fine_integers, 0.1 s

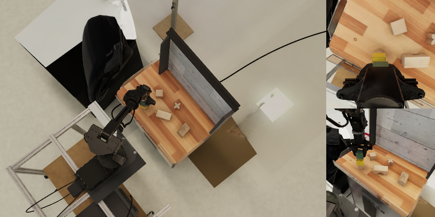R 225 90 94, 0 0 -100, 51 -86 0, 28. Camera 78 -206 1432, 14 17 -98, 77 -64 0
22462,8997,9367,-30271,-8290,-82,2806

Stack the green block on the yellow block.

22427,9321,8863,-30295,-8273,-150,1720
